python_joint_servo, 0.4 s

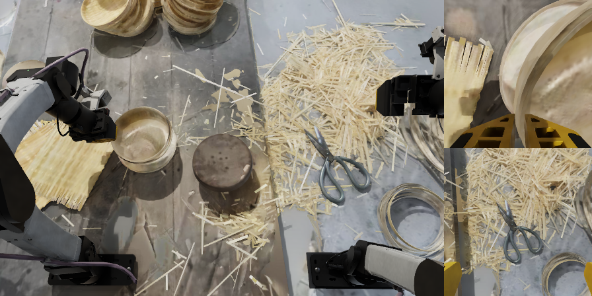R joints -12 77 99 -83 -6 -10, 279 -350 321, 49 1 -87, 1 -100 -1, 94. L joints 6 102 74 -63 18 3, 317 291 93, 1 -30 -95, 6 -95 30, 5. Camera -23 -14 801, 40 2 -92, 0 -100 -2
right.servo_j([-0.205, 1.343, 1.720, -1.453, -0.106, -0.180])
right.gripper.move(0.094)
left.servo_j([0.099, 1.780, 1.287, -1.105, 0.316, 0.047])
left.gripper.move(0.005)

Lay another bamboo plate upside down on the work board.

left.servo_j([0.107, 1.808, 1.220, -1.025, 0.328, 0.056])
left.gripper.move(0.000)
